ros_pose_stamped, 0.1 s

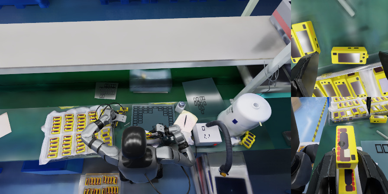R 154 -73 127, -6 94 -32, 99 2 -12, 25. L 282 159 56, 3 -15 -99, -98 21 -7, 78. Camera -144 -36 1176, 49 -2 -87, -4 -100 0
right_pose: {position: {x: 0.1535, y: -0.0726, z: 0.1275}, orientation: {x: -0.593, y: -0.557, z: -0.372, w: 0.448}}
right_gripper: {position: 0.0247}
left_pose: {position: {x: 0.2820, y: 0.1594, z: 0.0564}, orientation: {x: 0.625, y: -0.777, z: 0.069, w: 0.033}}
left_gripper: {position: 0.0782}

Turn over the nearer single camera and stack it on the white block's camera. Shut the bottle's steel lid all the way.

right_pose: {position: {x: 0.1524, y: -0.0799, z: 0.1230}, orientation: {x: -0.593, y: -0.577, z: -0.374, w: 0.418}}
right_gripper: {position: 0.0000}
left_pose: {position: {x: 0.2857, y: 0.1672, z: 0.0538}, orientation: {x: 0.631, y: -0.775, z: 0.037, w: 0.018}}
left_gripper: {position: 0.0788}
